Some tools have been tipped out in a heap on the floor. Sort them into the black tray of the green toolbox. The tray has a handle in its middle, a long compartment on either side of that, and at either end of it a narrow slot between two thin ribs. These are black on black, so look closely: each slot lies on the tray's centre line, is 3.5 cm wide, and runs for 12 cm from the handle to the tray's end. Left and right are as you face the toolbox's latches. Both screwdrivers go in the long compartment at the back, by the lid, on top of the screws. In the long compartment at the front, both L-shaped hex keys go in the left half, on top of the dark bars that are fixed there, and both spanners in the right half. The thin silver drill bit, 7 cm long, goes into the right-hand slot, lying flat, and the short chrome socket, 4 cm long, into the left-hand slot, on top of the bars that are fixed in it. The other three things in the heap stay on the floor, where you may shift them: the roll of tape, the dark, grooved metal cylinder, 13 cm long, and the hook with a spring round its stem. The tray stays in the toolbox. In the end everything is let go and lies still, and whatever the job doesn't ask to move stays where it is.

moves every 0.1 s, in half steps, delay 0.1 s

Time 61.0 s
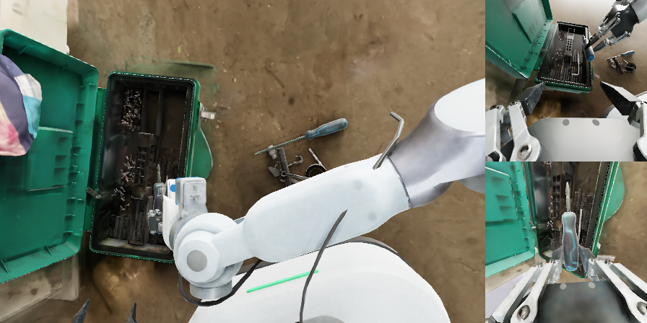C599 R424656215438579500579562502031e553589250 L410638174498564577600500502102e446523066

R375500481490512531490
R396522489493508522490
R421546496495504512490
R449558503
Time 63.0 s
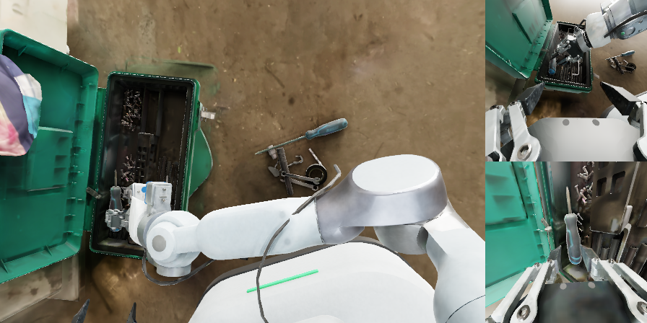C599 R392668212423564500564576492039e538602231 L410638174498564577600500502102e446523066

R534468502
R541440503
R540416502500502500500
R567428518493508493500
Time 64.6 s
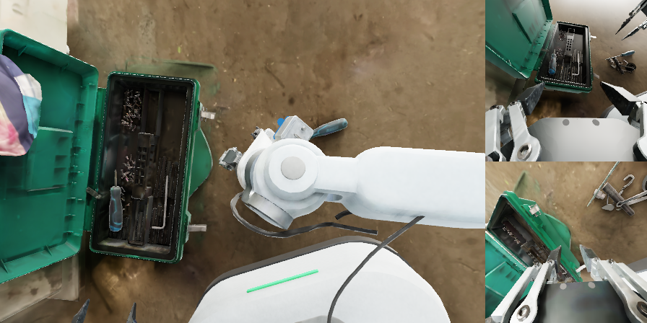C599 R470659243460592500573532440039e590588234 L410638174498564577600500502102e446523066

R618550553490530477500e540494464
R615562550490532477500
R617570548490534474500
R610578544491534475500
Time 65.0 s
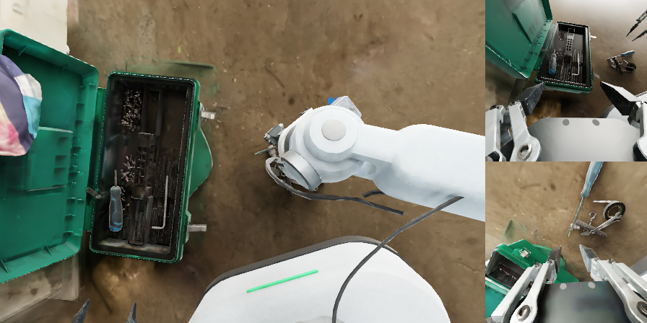C599 R493670253476597501563516424039e598586229 L410638174498564577600500502102e446523066

R607584544494534476500e504516469
R603584542494534476500e496524466
R599584538494534478500
R580566532497526481500
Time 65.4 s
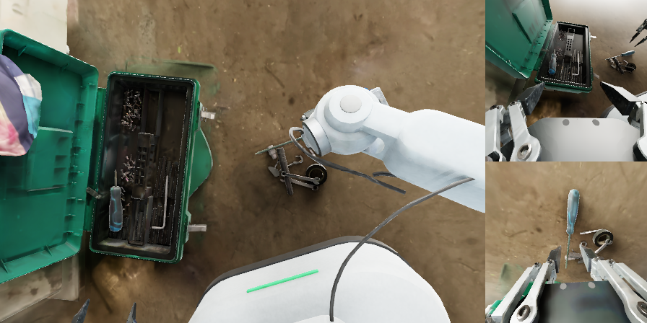C599 R514686262492600500545504411039e599588224 L410638174498564577600500502102e446523066

R564550523498520486500
R528526510499510493500e491516484
R511510503e494512484
R497502494
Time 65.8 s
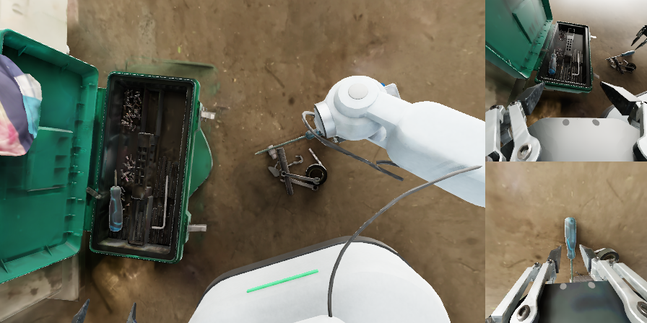C599 R524694267500600500534500406039e597590222 L410638174498564577600500502102e446523066

hold
hold
R500516497500502500505
R500532497500502500505
R500546494
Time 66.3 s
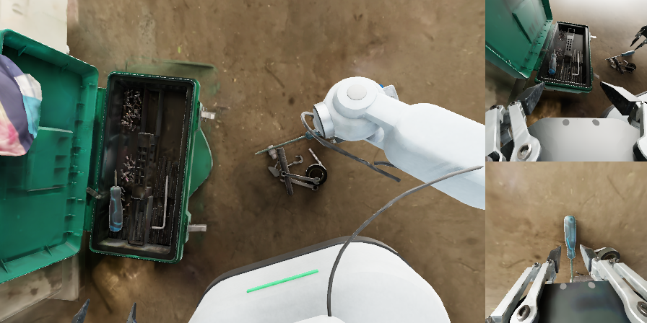C599 R524696267500600500534500406040e596592221 L410638174498564577600500502102e446523066

R502550496
R502544496e476528473
R503536497e477526472
R502524496
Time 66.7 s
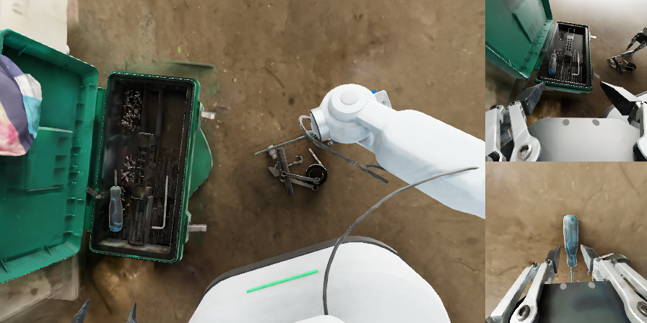C599 R523704266500600500534500406043e592595218 L410638174498564577600500502102e446523066

R506518500
R501510501
R500504500
hold
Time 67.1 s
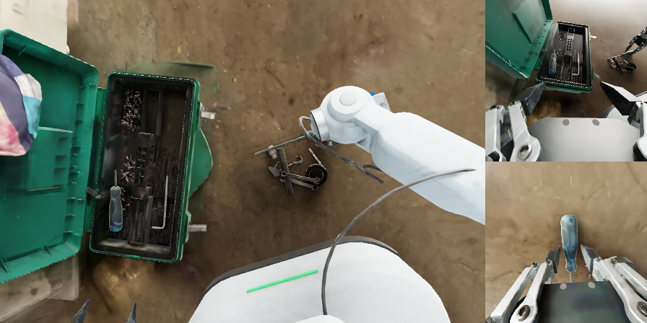C599 R524707266500600500533500406043e591597216 L410638174498564577600500502102e446523066

hold
hold
R500500500500500500472
R500500500500500500472
R500500500500500500480
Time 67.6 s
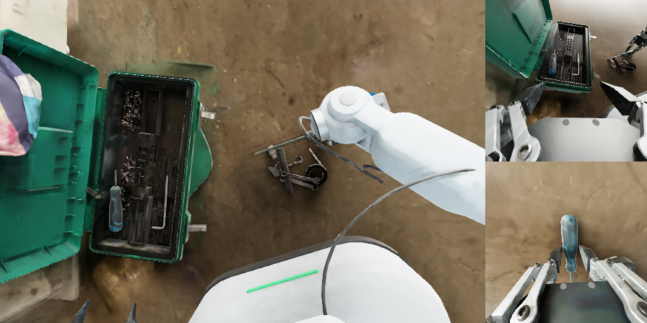C599 R524707266500600500533500406032e591597216 L410638174498564577600500502102e446523066

R500500500500500500486
R500500500500500500486
R500500500500500500486
R497476500
R494450500500498500490
R476430503500488503490
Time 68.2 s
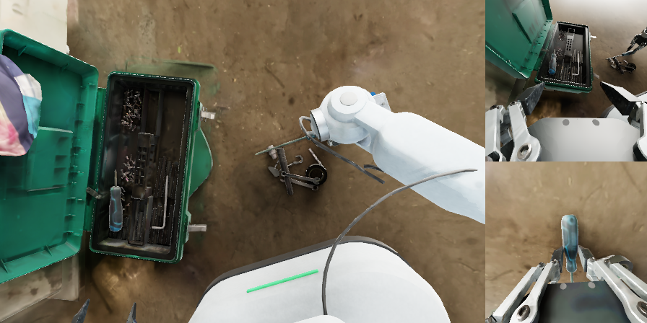C599 R524705265501600499533499406029e591597217 L410638174498564577600500502102e446523066

R456422505501482504490
R418426504502468509490e479502524
R389434503504454510490e459510535
R371438501502450511490
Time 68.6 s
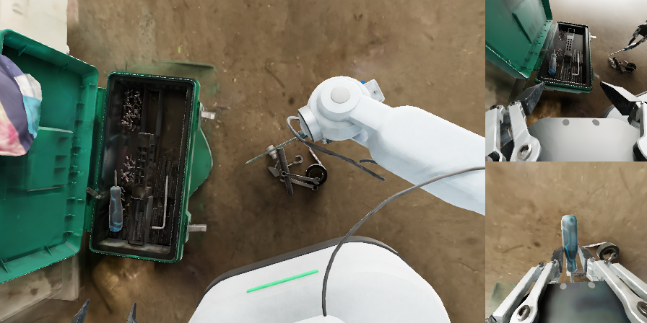C599 R513691266498600500550501413029e591595222 L410638174498564577600500502102e446523066

R372440502504448510490
R377444504505450509490
R380446501505450509490
R405458502504462507490e449484560
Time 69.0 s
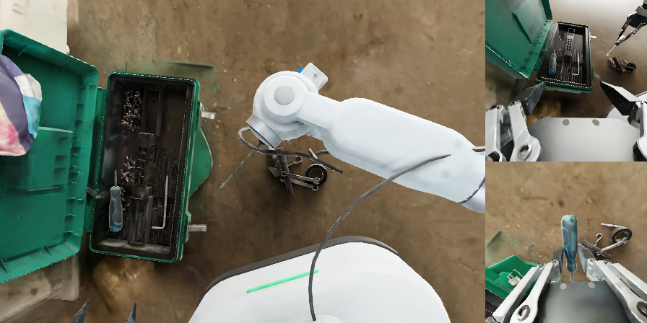C599 R488680265491600500578507437029e579596232 L410638174498564577600500502102e446523066

R432468505504472504490e463478555
R470484506503484500490
R487494501
hold
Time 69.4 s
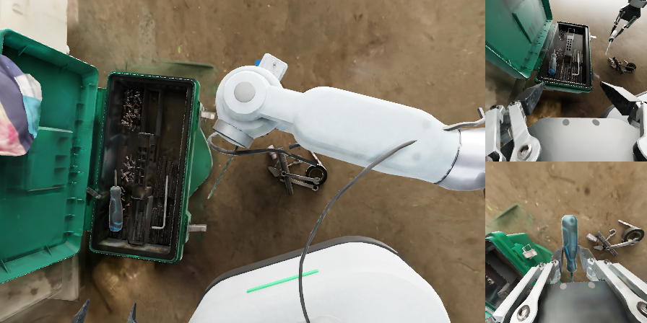C599 R476674266488599500587511452029e571594240 L410638174498564577600500502102e446523066

hold
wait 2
R479486500503496506490
R459474502504492510490
R422454506507488520490
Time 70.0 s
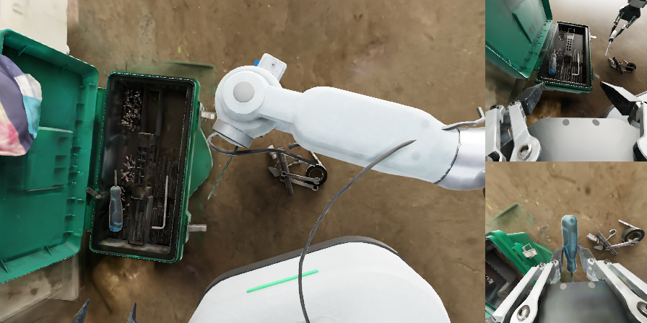C599 R474674266487599500588512453029e570593241 L410638174498564577600500502102e446523066

R400444509510484526490e476488527
R385442510511482527490e466488528
R382446512513480526490
R376456509513482526490
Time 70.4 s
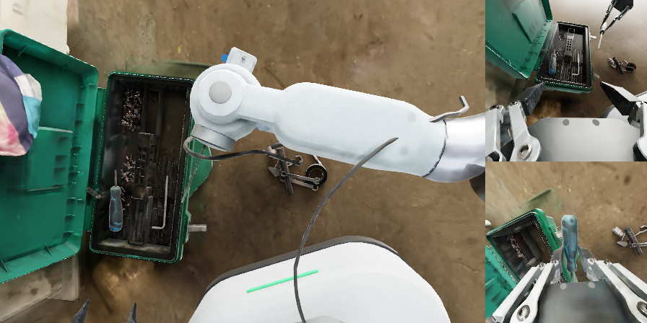C599 R453663268469595504589530465029e565592244 L410638174498564577600500502102e446523066

R380466514514484525490
R378476514514486525490
R378484514514486525490
R385496513513488520490
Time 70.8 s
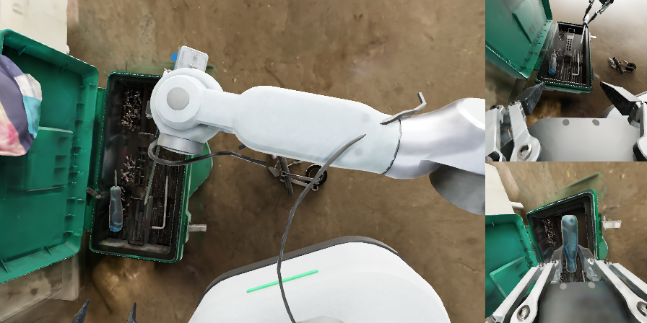C599 R427656270451586509584550480029e553593245 L410638174498564577600500502102e446523066

R390504513512490519490
R417530513508494512490
R444556513505498506490
R470564511
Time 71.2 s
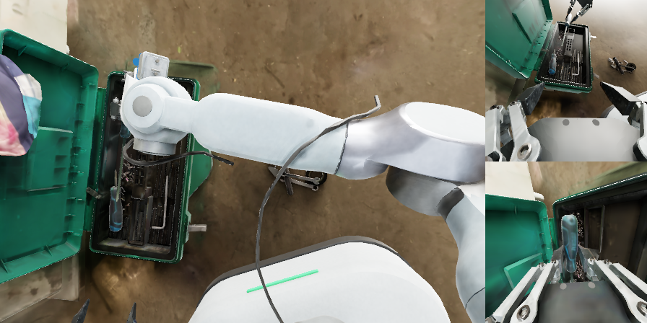C599 R406658271439579511578562490029e541594244 L410638174498564577600500502102e446523066

R483558508
R490546507
R491538505
R497522503e491492508
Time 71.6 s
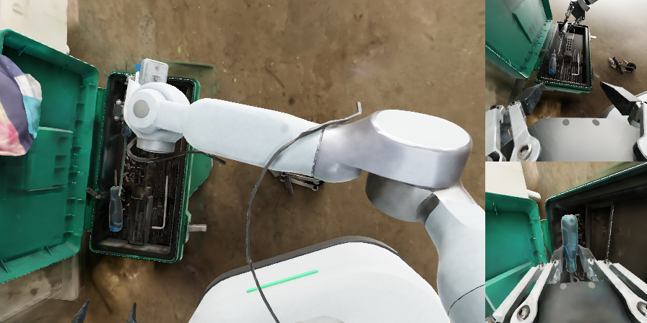C599 R402668273439578512578562490029e535594243 L410638174498564577600500502102e446523066

R500508500e497492511
R500498506
R500498506
R501500504
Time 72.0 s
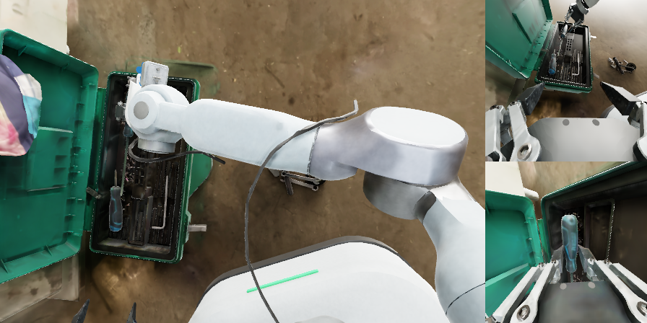C599 R401670272439579511578562490029e534593243 L410638174498564577600500502102e446523066

hold
hold
hold
hold
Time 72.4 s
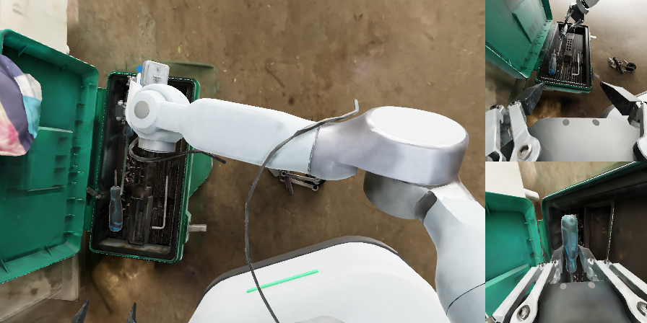C599 R401670273439579512578562490029e534593244 L410638174498564577600500502102e446523066

hold
R500500500499500499514
R500498500499500499507
hold
R500498497
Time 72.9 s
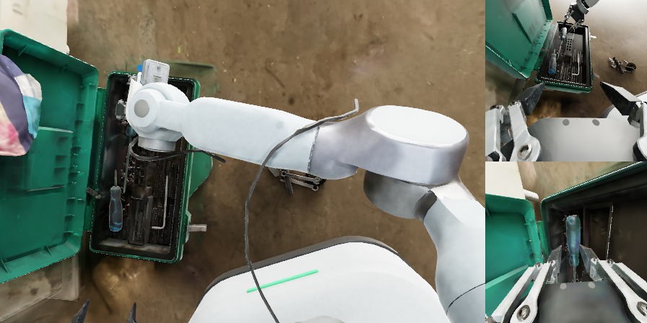C599 R402670273440579512578561490036e534593244 L410638174498564577600500502102e446523066

R513480494e520488519
R526462493e537486526
R533432497503498500500
R529414490503496500500
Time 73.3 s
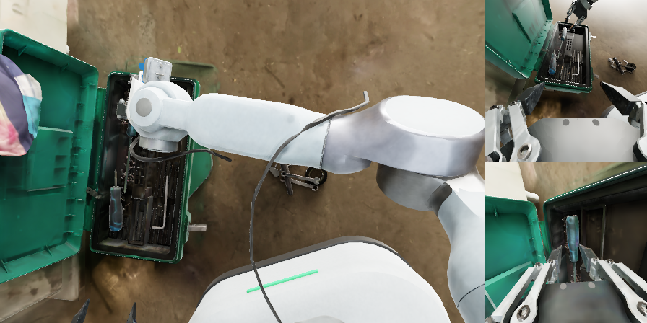C599 R406665273440579511579561489036e539591247 L410638174498564577600500502102e446523066

R559426473509484492500
R594452461516472482500
R616486449521462476500
R619498444521458476500
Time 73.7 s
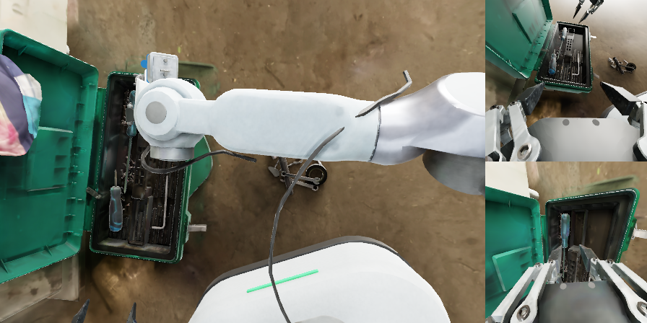C599 R421654268447584510585553505036e552587252 L410638174498564577600500502102e446523066

R622506444518458475500e578480505
R623508445518458475500e575482500
R620516442515456475500
R623522442513454475500
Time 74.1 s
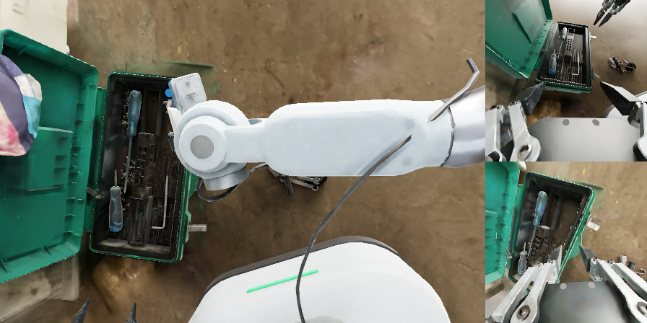C599 R443655259459591509587537533036e565582254 L410638174498564577600500502102e446523066

R620534451513452475500
R619544452513450475500
R614556451508450476500
R611564453505450476500
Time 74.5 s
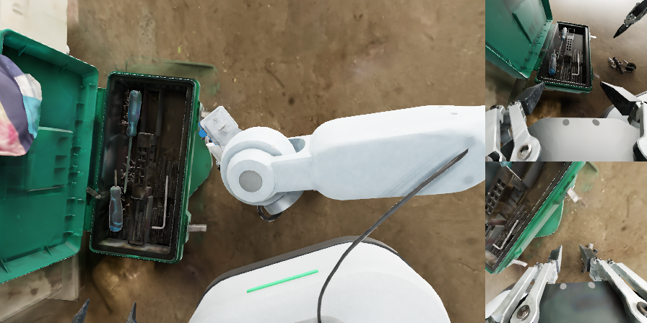C599 R471664247475597505572515568036e578575256 L410638174498564577600500502102e446523066

R607576457505450476500
R603586458504450478500e497468524
R598592462501452477500e468454545
R599594472503452476500
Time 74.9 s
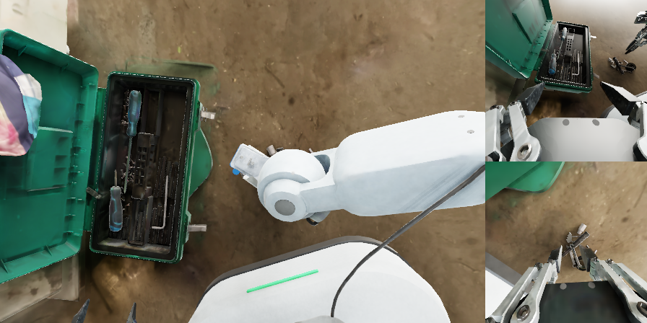C599 R489677239487599502548505588036e582571257 L410638174498564577600500502102e446523066

R576574480502462482500
R560556483499474487500e459484523
R530528497499486493500e472486517
R512510508
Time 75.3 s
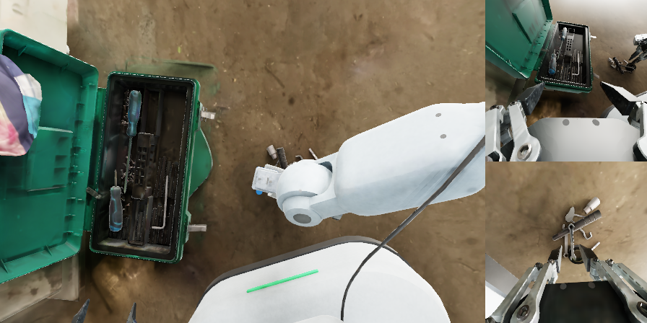C599 R504693233499600500521501598036e573566264 L410638174498564577600500502102e446523066

R501502507
hold
hold
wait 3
R500514500500500500485
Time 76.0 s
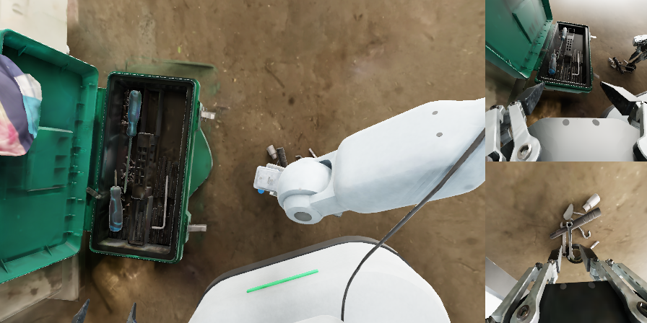C599 R505694234500600500520500598036e572565265 L410638174498564577600500502102e446523066

R499526501500500500485
R501538501500500500490e463502509
R501544501e453500513
R505538506
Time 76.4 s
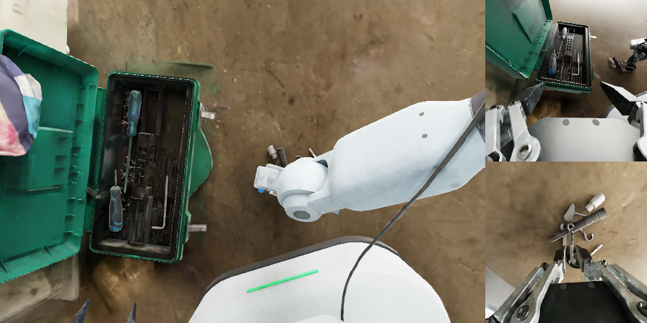C599 R504699233499600500519500598022e568566265 L410638174498564577600500502102e446523066

R504530504
R503522500e466494510
R500516497e457486515
R504510504
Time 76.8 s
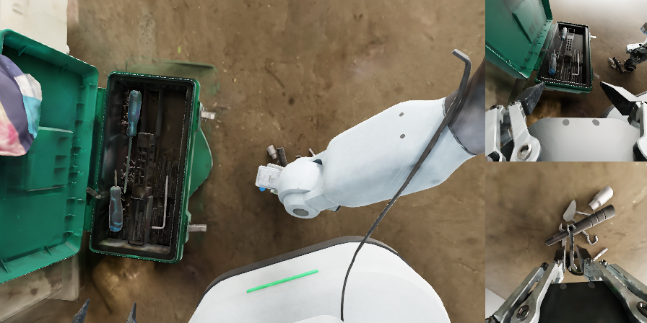C599 R505705233500600500520500598022e562566266 L410638174498564577600500502102e446523066

R504508504
R500506500e478492506
Re480492507
hold
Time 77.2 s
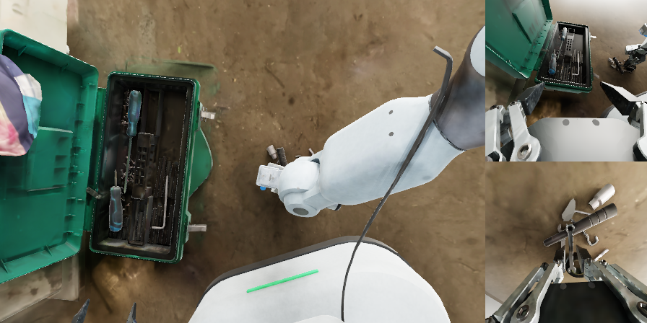C599 R505706234500600500519500598022e557565268 L410638174498564577600500502102e446523066

hold
hold
hold
hold
R501500499500500500478
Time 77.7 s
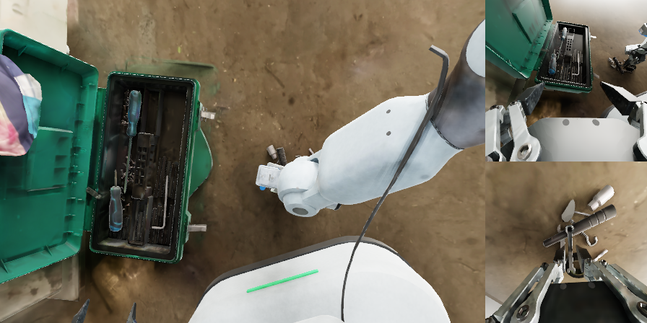C599 R505706234500600500519500598022e557564268 L410638174498564577600500502102e446523066

R501500499500500500478
R501500499500500500487
R500500500500500500494
R500500500500500500494
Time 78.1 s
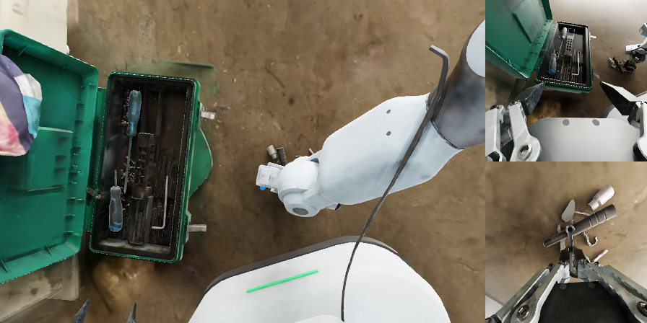C599 R505706234500600500519500598008e557564268 L410638174498564577600500502102e446523066

R500500500500500500494
R500476500
R499454501500504500494
R483438505500514503494
R471430507500524503494e503456519
R454434515500540506494e502464514
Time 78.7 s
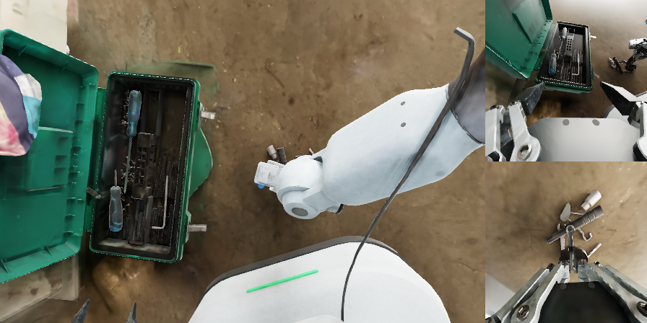C599 R504697235500600500528500596008e560560270 L410638174498564577600500502102e446523066

R442440523500550508494
R438448524500556508494
R435454526500558508494
R435458524497560508494
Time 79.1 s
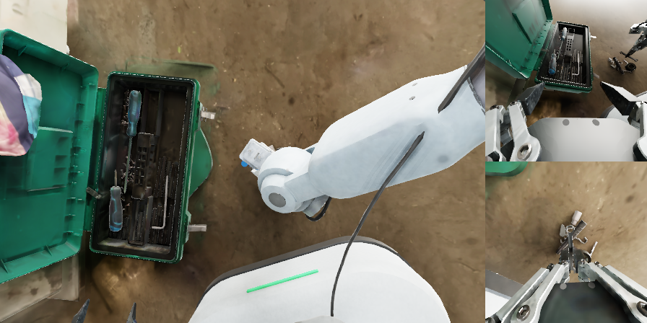C599 R494686239496600501562502579008e562556271 L410638174498564577600500502102e446523066

R439460525495562510494
R438462527495558510494e519530483
R442464525495556507494e514534482
R452472519494546505494
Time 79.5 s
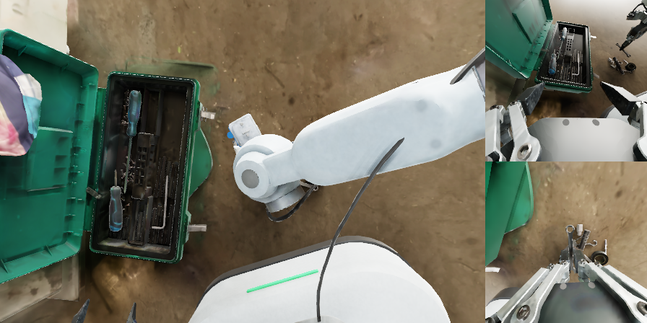C599 R483679243491600500586508550008e565559269 L410638174498564577600500502102e446523066

R464478517497532506494
R481488509500516503494
R493496501
hold
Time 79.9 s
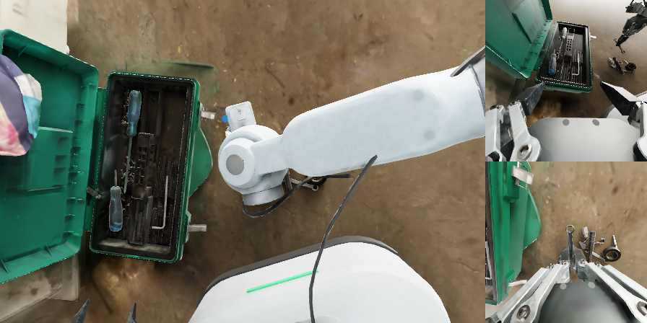C599 R477675247488599501596511526008e566563268 L410638174498564577600500502102e446523066

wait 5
R480490510499506501494
R459480521497510503494
R426468540498518507494
R408460553498524507494
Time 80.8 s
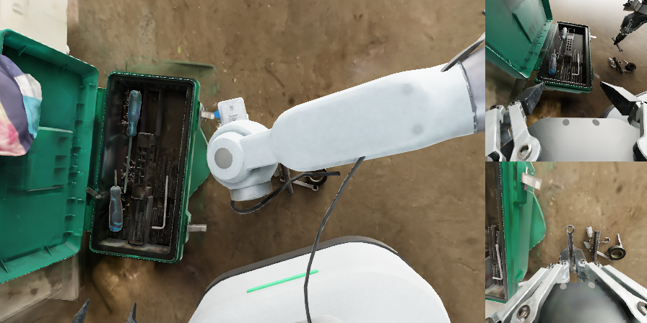C599 R471672248487599499597513521008e562564268 L410638174498564577600500502102e446523066

R394462561500524508494e448532490
R388468567500524508494e443544482
R386480562494524508494
R386486562494524508494
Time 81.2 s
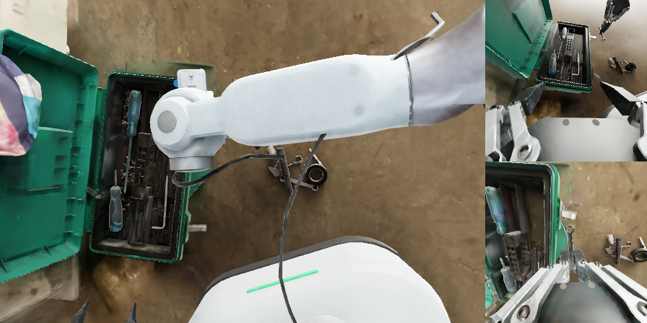C599 R449665259481598500598519504008e551569266 L410638174498564577600500502102e446523066

R395500565498522507494e419534473
R402508562497520506494e418540466
R436542536497514503494
R465568527500508500494
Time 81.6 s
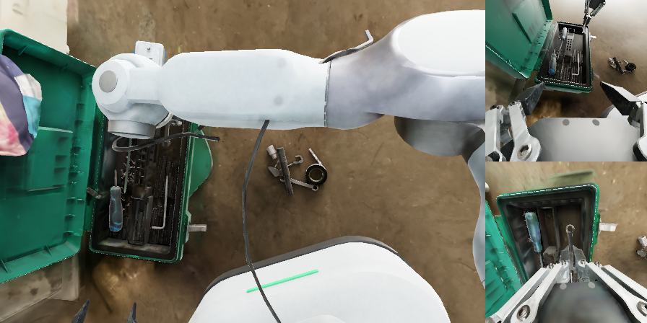C599 R429664268476597499597524491008e536574262 L410638174498564577600500502102e446523066

R489572512
R497560508e480526475
R498544507e487522480
R499536501
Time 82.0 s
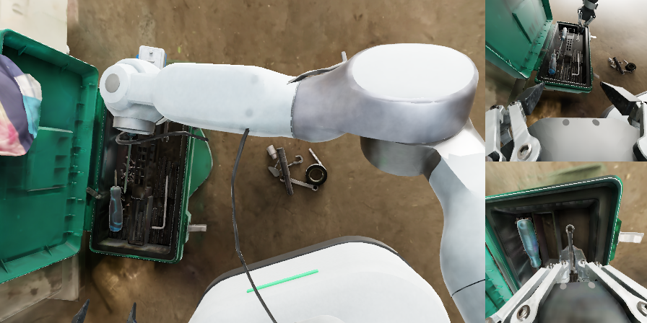C599 R424676271476597500596524489008e528579257 L410638174498564577600500502102e446523066

R498520504
R501508504
hold
hold
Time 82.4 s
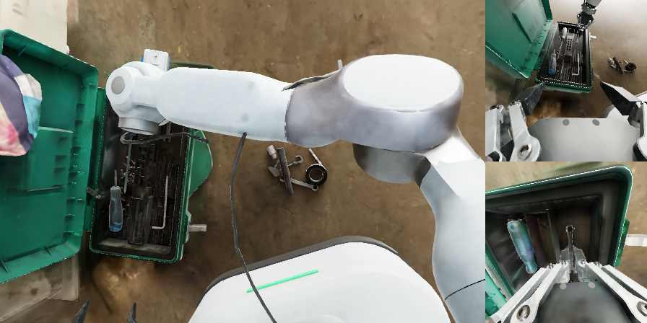C599 R423680271476597500596524487008e527580255 L410638174498564577600500502102e446523066

hold
R501500501500498500514
R500500500500498500506
R501500501
R501498501
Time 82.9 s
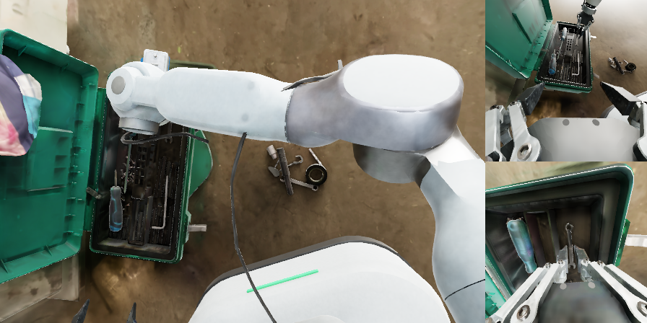C599 R423680271476597500596524488014e527580255 L410638174498564577600500502102e446523066

R506476500
R511454501
R511424501
R510404496
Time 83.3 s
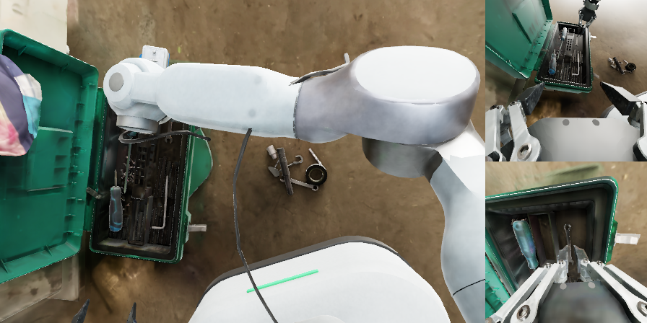C599 R426675271477597500597523488014e530579257 L410638174498564577600500502102e446523066

R549426483503488497500
R591456466505478493500
R621494455505472488500e596500508
R623510451505470488500e592502500
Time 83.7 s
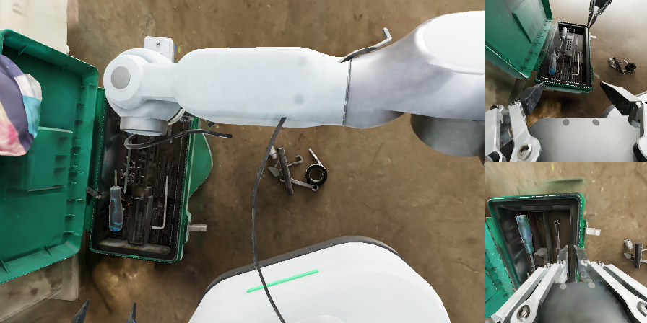C599 R439663269481598501598519498014e543575262 L410638174498564577600500502102e446523066

R620534445502470487500
R620548451504470486500
R611568453502470487500
R603580456501470489500
